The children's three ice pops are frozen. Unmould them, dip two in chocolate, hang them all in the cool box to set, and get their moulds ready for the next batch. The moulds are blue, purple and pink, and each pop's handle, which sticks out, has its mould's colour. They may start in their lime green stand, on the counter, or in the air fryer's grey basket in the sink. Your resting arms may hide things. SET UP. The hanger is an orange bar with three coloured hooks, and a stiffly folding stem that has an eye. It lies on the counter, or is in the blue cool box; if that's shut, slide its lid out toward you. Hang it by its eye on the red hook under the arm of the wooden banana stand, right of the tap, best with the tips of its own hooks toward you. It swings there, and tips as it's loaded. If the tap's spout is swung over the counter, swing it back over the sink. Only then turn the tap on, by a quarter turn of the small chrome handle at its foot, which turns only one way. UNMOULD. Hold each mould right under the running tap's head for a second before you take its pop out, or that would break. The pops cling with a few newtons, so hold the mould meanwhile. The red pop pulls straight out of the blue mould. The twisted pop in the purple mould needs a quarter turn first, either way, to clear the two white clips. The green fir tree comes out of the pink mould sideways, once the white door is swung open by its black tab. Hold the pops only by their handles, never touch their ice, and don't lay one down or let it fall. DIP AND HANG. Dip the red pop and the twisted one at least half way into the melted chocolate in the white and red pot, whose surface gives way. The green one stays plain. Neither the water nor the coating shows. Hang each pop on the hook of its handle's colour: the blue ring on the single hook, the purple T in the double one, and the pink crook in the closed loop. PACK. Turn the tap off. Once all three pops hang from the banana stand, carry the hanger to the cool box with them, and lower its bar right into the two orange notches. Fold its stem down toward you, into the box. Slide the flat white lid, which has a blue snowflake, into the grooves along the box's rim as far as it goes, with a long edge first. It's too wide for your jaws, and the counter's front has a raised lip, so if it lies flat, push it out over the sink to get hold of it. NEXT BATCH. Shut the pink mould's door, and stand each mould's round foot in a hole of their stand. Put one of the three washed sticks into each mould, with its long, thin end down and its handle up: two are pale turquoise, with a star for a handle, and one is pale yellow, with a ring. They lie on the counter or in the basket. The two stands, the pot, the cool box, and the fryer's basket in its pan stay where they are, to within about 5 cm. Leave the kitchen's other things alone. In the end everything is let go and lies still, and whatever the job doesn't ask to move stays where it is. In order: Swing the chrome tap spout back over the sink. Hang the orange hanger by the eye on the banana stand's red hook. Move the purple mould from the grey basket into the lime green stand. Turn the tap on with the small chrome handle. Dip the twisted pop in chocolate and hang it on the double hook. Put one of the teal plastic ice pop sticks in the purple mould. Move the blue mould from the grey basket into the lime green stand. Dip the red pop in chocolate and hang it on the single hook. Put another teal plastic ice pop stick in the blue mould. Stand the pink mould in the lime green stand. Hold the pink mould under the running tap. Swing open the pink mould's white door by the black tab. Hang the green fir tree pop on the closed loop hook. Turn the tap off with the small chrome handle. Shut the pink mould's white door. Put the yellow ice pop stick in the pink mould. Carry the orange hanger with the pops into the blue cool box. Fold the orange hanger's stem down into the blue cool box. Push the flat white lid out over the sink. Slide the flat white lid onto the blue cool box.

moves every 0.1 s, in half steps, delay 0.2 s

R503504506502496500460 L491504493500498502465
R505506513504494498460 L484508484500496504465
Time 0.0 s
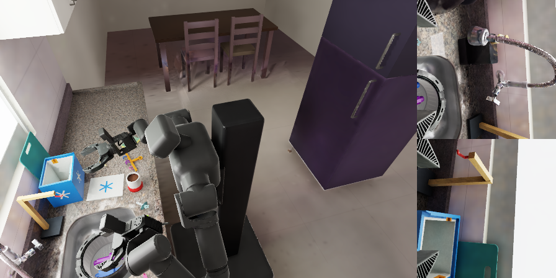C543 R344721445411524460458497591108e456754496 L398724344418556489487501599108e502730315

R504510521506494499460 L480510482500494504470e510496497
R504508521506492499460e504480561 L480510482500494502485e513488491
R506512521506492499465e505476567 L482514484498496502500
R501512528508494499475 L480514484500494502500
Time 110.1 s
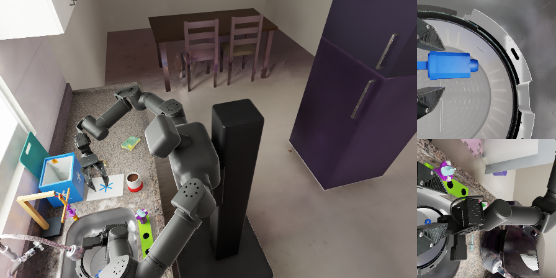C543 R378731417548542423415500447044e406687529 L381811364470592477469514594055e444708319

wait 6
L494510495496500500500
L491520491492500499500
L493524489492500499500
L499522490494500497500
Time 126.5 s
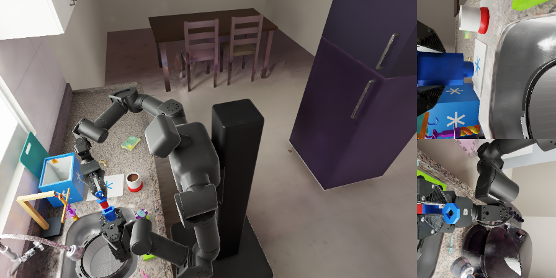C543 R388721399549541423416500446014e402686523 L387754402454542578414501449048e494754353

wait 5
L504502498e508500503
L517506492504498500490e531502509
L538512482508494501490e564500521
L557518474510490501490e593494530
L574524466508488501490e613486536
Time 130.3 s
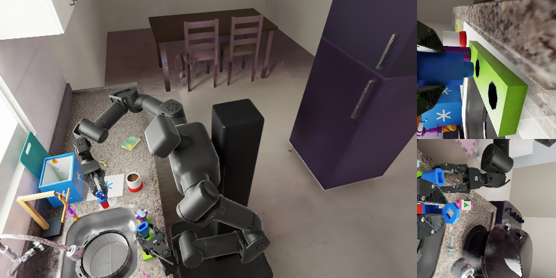C543 R388721399549541424416500446014e402686523 L425768389440539570424500435048e545736370

L500508500
L500508500
L500510500
L500510498
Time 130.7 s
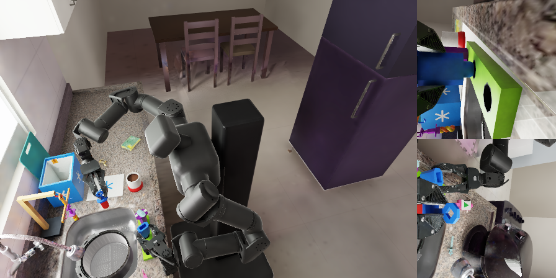C543 R388721399549541424416500446014e402686523 L425769390441539570424500435048e545735370

L500510498
L500510500
L500510500
L500512500
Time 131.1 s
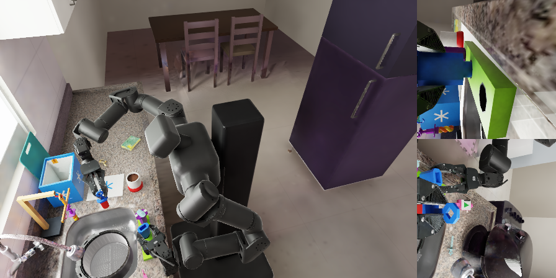C543 R388721399549541424416500446014e402686523 L425770390440539570424500435048e545735370

L500510500
L500512500
L500512500
L500512500
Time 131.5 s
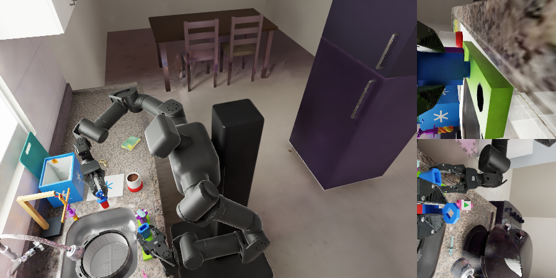C543 R388721399549541424416500446014e402686523 L425771390440539570424499436048e545736370

L500512500
L500512500
L500512498
L500512498
L500512500
L500512500
L500514500498500496490
L498518502495500493490
L498518502495498491490
L498512502495500493490
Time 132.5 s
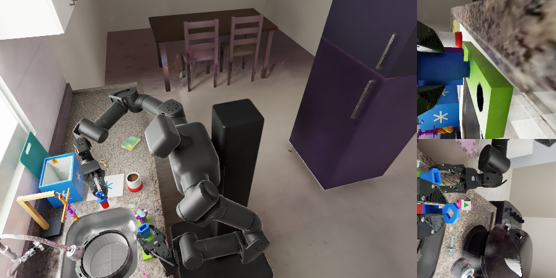C543 R388721399549541424416500446014e402686523 L425772390441540570423499436048e544736370

L500508502
L500508502498500498517
L500508500498500498517
L502506500498500498516
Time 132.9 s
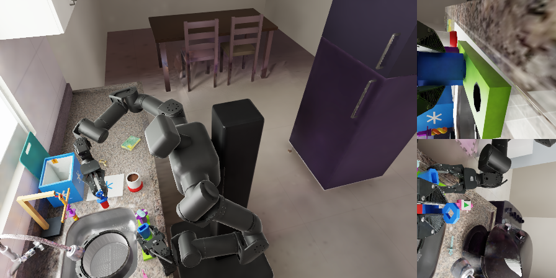C543 R388721399549541424416500446014e402686523 L425773390442544569423500436048e544736369

L500502498498500498507
hold
hold
hold
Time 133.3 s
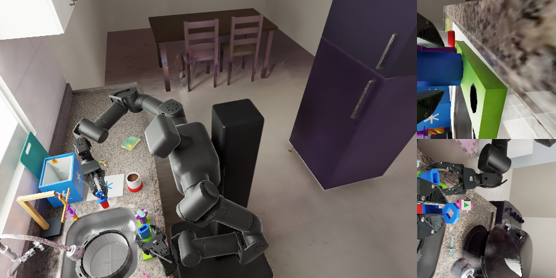C543 R388721399549541424416500446014e402686523 L425774390442545568424500435064e544736369

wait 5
R503508526500510500490
R508514555500520500490
R509520571500526500490
R509514547500516498490
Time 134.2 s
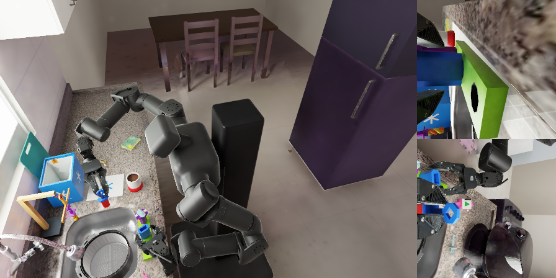C543 R389722402545542421414499450014e405686527 L425774390443545568424500436064e544736369

R509516547500516498490
R510516557500522500490
R511522572502526498490
R509514545502514498490
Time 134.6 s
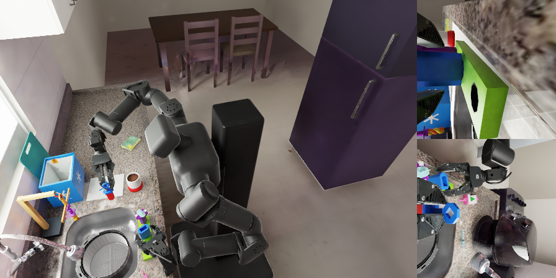C543 R390724411536541416408499461014e415685538 L425774390443545568424500436064e544736369

R507516545500516500490
R510518557500522500490
R511524572502526498490
R507514545500516500490
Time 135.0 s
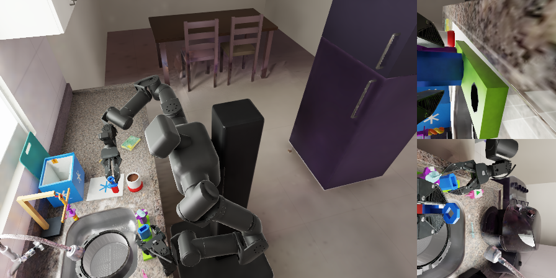C543 R392728424521542412403499476014e431682547 L425774390443545568424500436064e544736369

R507514545500516500490
R510518557500520500490
R511522572502526498490
R507516547502518498490e552468505
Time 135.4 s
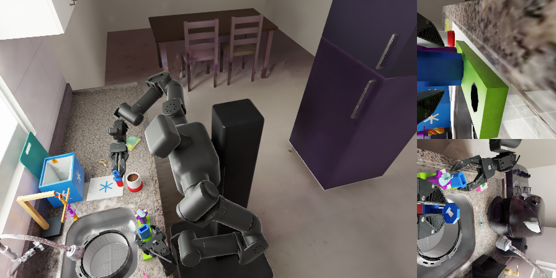C543 R393731435509542410401499489014e446678552 L425774390443545568424500436064e544736369

R507514545500516498490e546466501
R510520559500520498490
R508526573502526498490
R507516545500518498490
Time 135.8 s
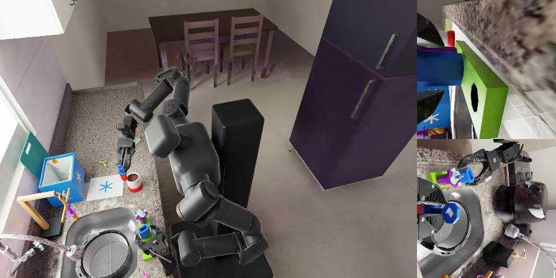C543 R394733444499542409400499501014e458673554 L425774390443545568424500436064e544736369

R508520541500516498490
R509530549500518500490
R506550543500516498490
R504562523500508498490
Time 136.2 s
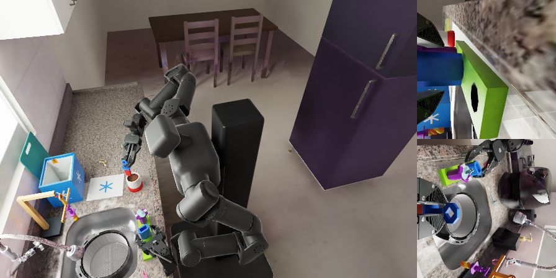C543 R396737455486543411401499514014e469668553 L425774390443545568424500436064e544736369

R503564506
R502560502
R500550500
R500528500e472506501
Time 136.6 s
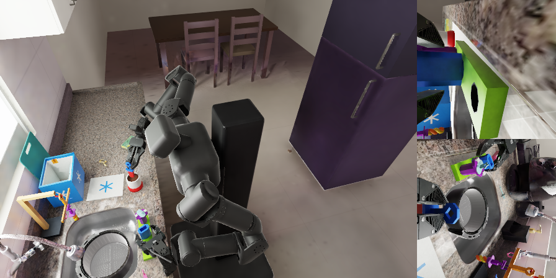C543 R396749461480543412402499521014e468670554 L425774390443545568424500436064e544736369

R500522498e476504501
R502526500
R502526500
R500522500
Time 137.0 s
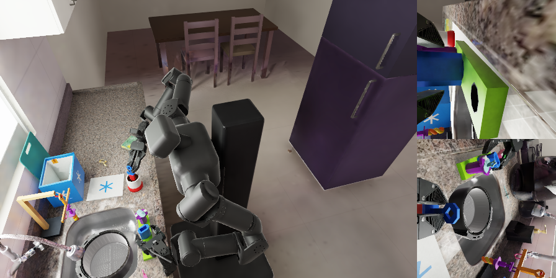C543 R396755461480543412402499521014e462673554 L425774390443545568424500436064e544736369

R500518500
R500516500
R500516500
R500518500
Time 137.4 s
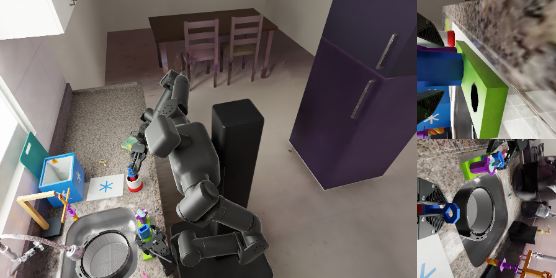C543 R396759461480543412402499521014e459675554 L425774390443545568424500436064e544736369

R500512500
R500506500
hold
hold
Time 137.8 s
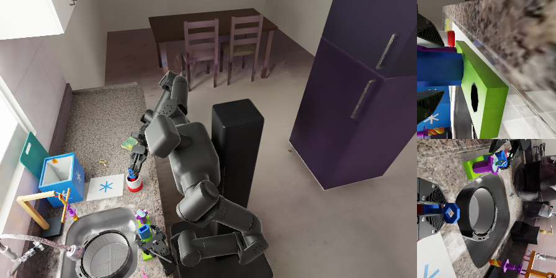C543 R397762461480543412402499521014e458676554 L425774390443545568424500436064e544736368

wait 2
R500456500 L521472476
R500412500 L540442450498500502500
R494418499 L529460451492500503500
R494450499 L511488469490502503500
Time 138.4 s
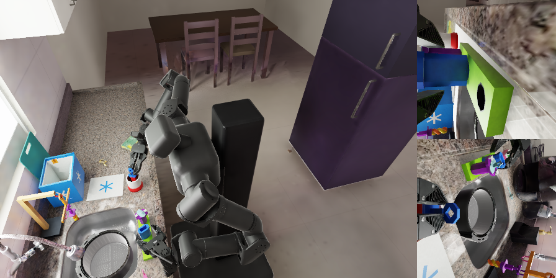C543 R397757461481543412402500521014e461674554 L427770388443545569423500436064e545735368

R498468498 L506496483492502501500
R498468498 L504494484490502501500
R500468498500502500490 L504496484490504503500
R498468500 L504496484492504503500
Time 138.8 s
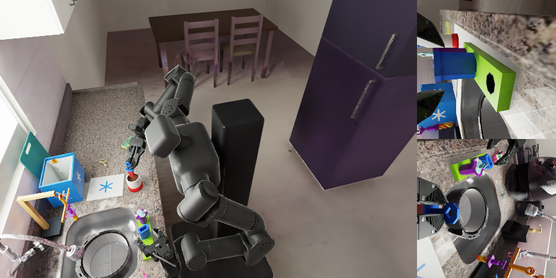C543 R396747461480543412402500522014e468669553 L430766382443548567422495437064e547733367

R500478500 L503498486494502501500
R494486495500504500490 L502498482488504503481
R491488491500506500490e498488498 L501498474481506506481
R489486489500506500490e498488498 L501496470477508506485
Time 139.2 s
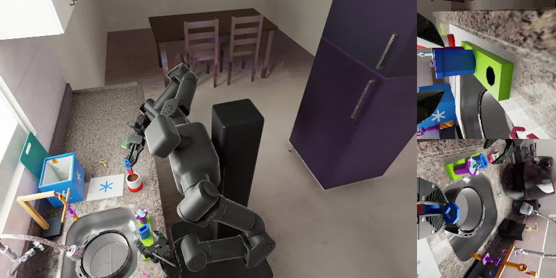C543 R396742461479543412403499523014e471667553 L430765379444551565421491439064e548732365

R493492491500504500490 L503498476483506504494
R489498489500508500490 L500496480487504505500
R482504484500512500490 L500498478486504502500
R482506478500512500490 L500500478484506502500
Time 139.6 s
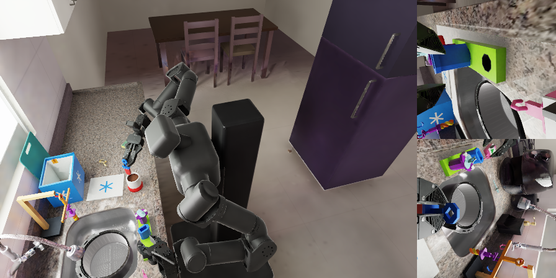C543 R394740459476543413404499527014e471665553 L430764374445557561419480445046e548731361

R482506478498512500490 L500496478483506504500
R486504482498510498490 L500496480487504505500
R486506482500510498490 L500498484488504503500
R482506482500512500490 L500500484488506503500
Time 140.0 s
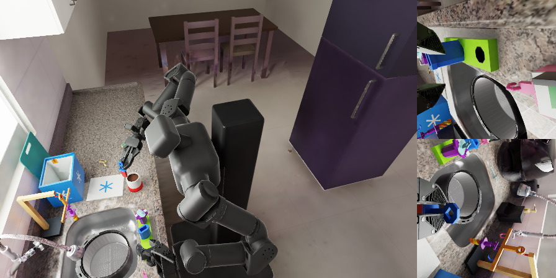C543 R389741456466543416407499537014e469667553 L430764370445562556418471451045e548730357

R482504478498512500490 L500496484488508503500
R482508478498512500490 L498498480486506502500
R482508478500512500490 L498498480486506502500
R488506483500510498490 L499498486490506503500
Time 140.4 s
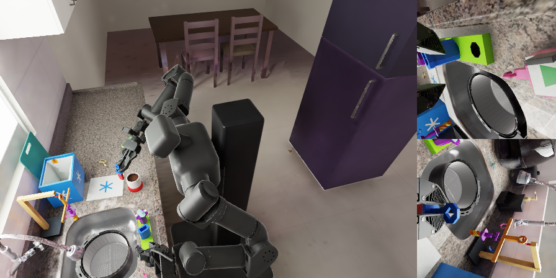C543 R385743453458543420411499545014e465669554 L430763367447566553416466458045e547730354

R488504481498508498490 L497498488490506503500
R482506480498510500490 L498498486490506501500
R482508478500512500490 L498498484488508501500
R484508478500512498490 L496498483488508503500
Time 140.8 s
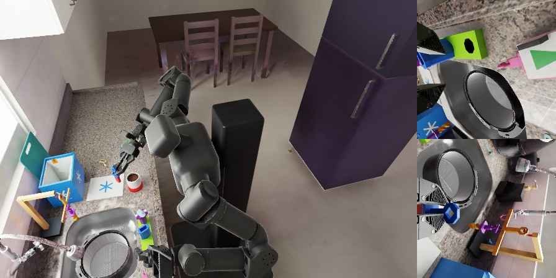C543 R381744449452543424415499553014e460672554 L430763364448569550415461465045e547729351

R484506476498512500490 L496498483488508503500
R486506482498508500490 L498500486490504501500e499486472
R488508481500508498490 L498500486490506501500e496486465
R480508484500512500490 L499500488490508499500
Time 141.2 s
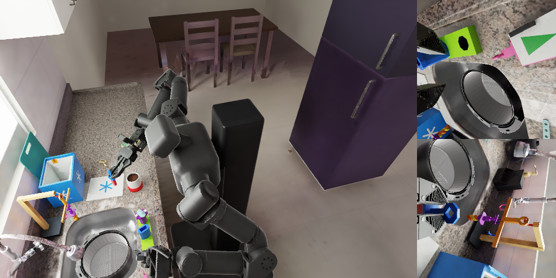C543 R376746446445543428420499561014e454676554 L429762361449572547414457473045e545729346

R482504476498512500490 L495498487490510499500
R482508478500512498490 L494498485488508499500
R484510478500512500490 L494498485488508501500
R486504480498508500490 L497498490492508501500e493482467
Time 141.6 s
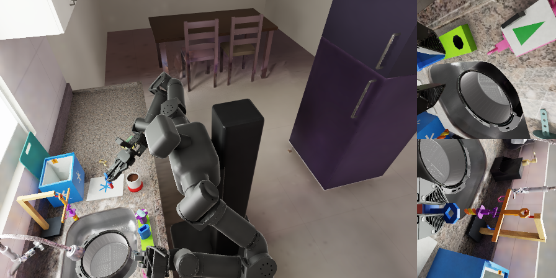C543 R372748443439543434427499568014e446680553 L429762359452576544412456481045e544727340

R488508483498508498490 L495498489492508499500e492480461
R480508484500512500490 L497502490490508497500
R482508478500512500490 L495500489490510499500
R482508478500512500490 L495500489490510499500
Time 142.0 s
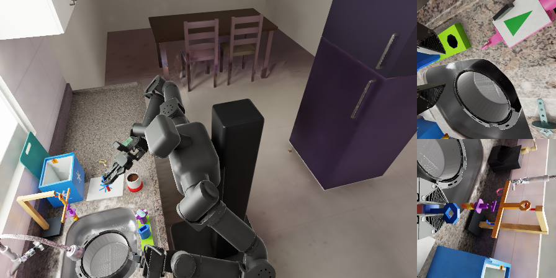C543 R368749440433543439432499574014e439684550 L428761357455579542411455490045e541724333

R482508478500512500490 L493500489490510499500e480480460
R486508480500508500490 L495498491492508499500e484478462
R484508480498508500490 L497500492492508497500
R480508484498512500490 L495500491490508497500
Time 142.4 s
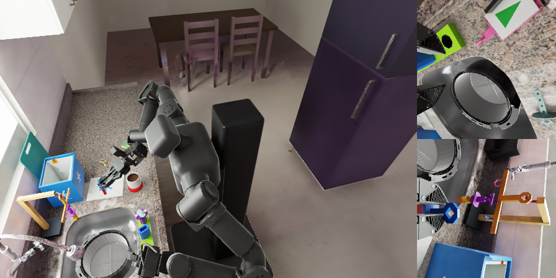C543 R365751437428543446439499579014e430688547 L427761356458582540411455498045e538722327

R482508480500512498490 L493500491490510497500
R480508478500512498490 L493498491490510497500
R478506478500512500490 L493498491490510497500e474472461
R484506482500510500490e478528476 L493500493494508497500e480472466
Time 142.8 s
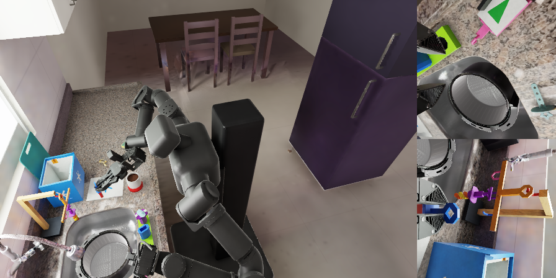C543 R360753433424544453447499585014e422693541 L426761354463585536410457508045e534718320

R486506482498510500490e480530476 L495500491492508497500
R482510482498512500490 L493500491492510499500
R480510480500512500490 L493498491490512499500
R480508480500512500490 L493500491490510497500
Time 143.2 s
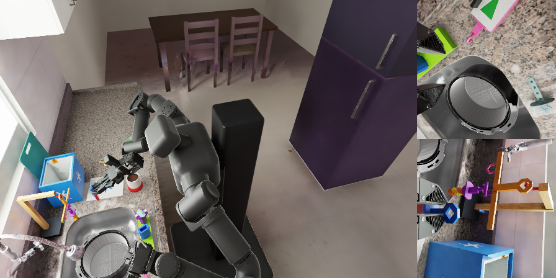C543 R356754430419543459455499589014e416698535 L424760353466588534410459517045e529714314

R480508480498512500490 L493498491490510497500
R484508482498510500490 L495500493492508497500
R484508482500510498490 L495500493494508497500e478468476
R482508482500512498490 L495500493492510497500e477464473
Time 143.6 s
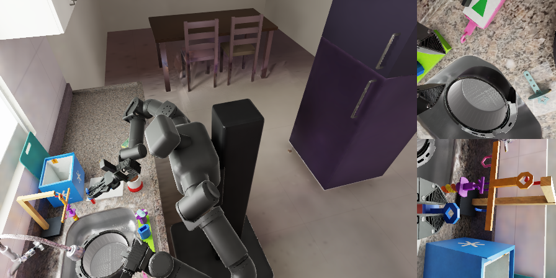C543 R352756427416543467463499593014e410703528 L423760352470591530411462527045e524710309

R478506480500512500490 L493500489490510497500
R478508480500512500490 L493498491490510497500
R480508480500512500490 L493498491490510497500
R484506482498510500490e493528469 L495498493492508499500
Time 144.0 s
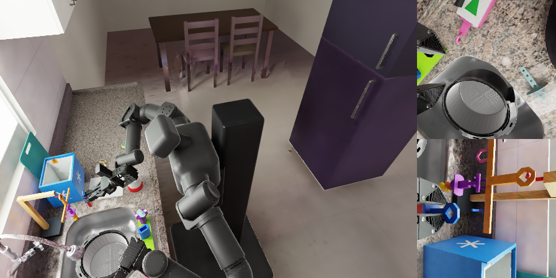C543 R348757423414543474471499596014e406707521 L422760350474593526413466535045e519704304

R493504491e501520486 L489498487486516497500
L482496482479526494500
L476496475474528495500
L478498476476526495500
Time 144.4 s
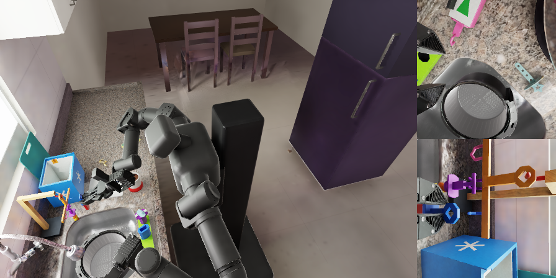C543 R346759421412543479476500597014e405711516 L420759349479596520417471547045e512695300

L486502482484518496500
L484504480486514497500
L480508480486516497500
L476506479484518496500
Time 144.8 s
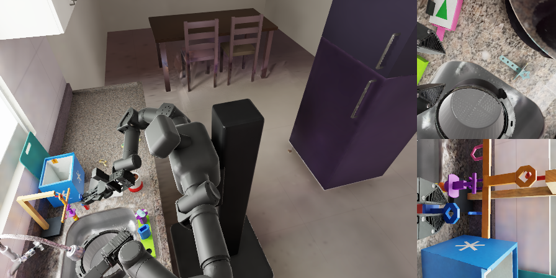C543 R346759421412543479476500597014e405711516 L416759345483598509425481564045e498676296

L484506484488512497500
L485508486490510497500e470492503
L482510484490512497500e468496503
L478512484490514497500
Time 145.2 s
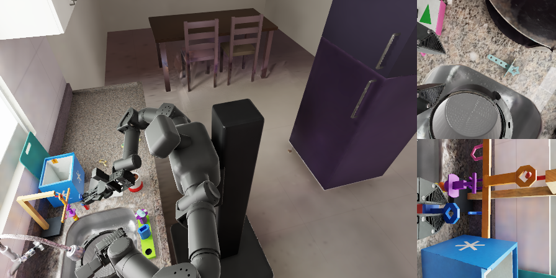C543 R346759421412543479476500597014e405711516 L412760341486599501432489573045e488666297

L476510483490514499500
L481508486492510499500
Re506510501 L481510486492508499500
Re506510501 L480512484492510499500e473502505
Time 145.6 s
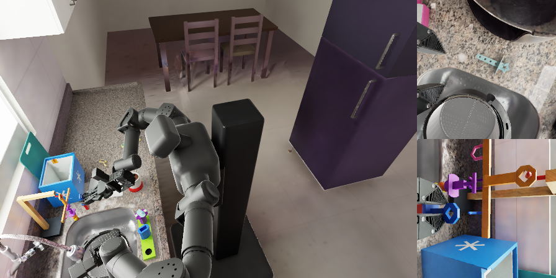C543 R346759421412543479476500597014e405711516 L409762339487599496439495579045e482664298

L478512484492512499500e471506505
L478514484492510497500
L477512486492510497500
L479510486492510499500
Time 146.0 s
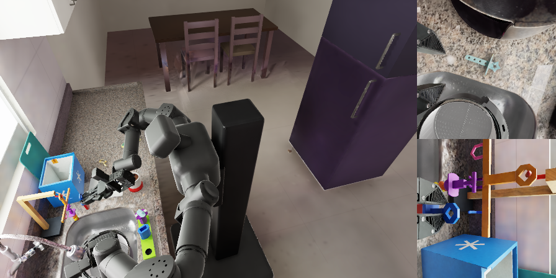C543 R345759421412543479477500597014e405712516 L404764335487599491446501584045e476663299

L479510486494508499500
L479512486494508499500e477508504
L478514484494508499500e477510504
L479516486494508499500
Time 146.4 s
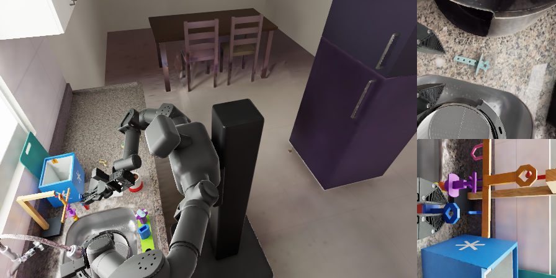C543 R345759421412543479477500597014e406712516 L400766332487598486452506587045e470661301

L477514486492510499500
L479514486494510499500
L479512486494508499500
Re506510501 L489508491
